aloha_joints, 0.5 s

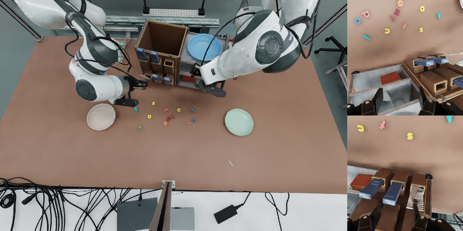R joints -11 28 46 -91 14 92 40, 431 -152 286, -57 28 -77, -19 -96 -20, 55. L joints 3 18 -37 -85 -16 90 -17, 462 141 386, -35 -29 -89, -19 -91 38, 60. Camera 837 26 930, -32 0 -95, -2 100 1
[0.052, 0.317, -0.641, -1.475, -0.279, 1.564, -0.304, 0.68, -0.192, 0.487, 0.810, -1.591, 0.236, 1.599, 0.694, 0.62]

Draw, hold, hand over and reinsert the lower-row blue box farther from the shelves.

[0.074, 0.314, -0.643, -1.452, -0.321, 1.543, -0.271, 0.68, -0.018, 0.628, 0.759, -1.467, 0.163, 1.553, 0.885, 0.63]
